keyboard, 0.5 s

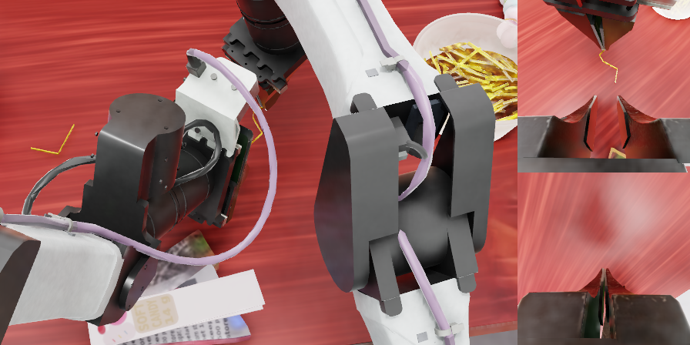R 51 610 484, 26 94 21, 67 -1 -75, 0. L 11 638 417, 50 39 77, 85 -3 -53, 28. Camera 690, 5 84 54, 100 -6 0

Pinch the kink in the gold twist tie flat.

R> r3 s1 x1 L> d8 r1 w13 e1 x1
